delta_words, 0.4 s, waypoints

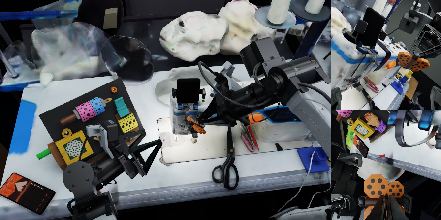R 93 536 355, -73 68 3, 68 72 10, 5. L -42 567 319, 77 -6 63, 49 -58 -65, 87. Camera 820, 0 81 58, 100 0 0

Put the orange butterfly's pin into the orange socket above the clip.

R left 4 up 8 near 2 tipaway 1 ccw 1 tipleft 2 close 5 L right 42 up 23 near 9 tipaway 19 cw 6 tipleft 6 open 1
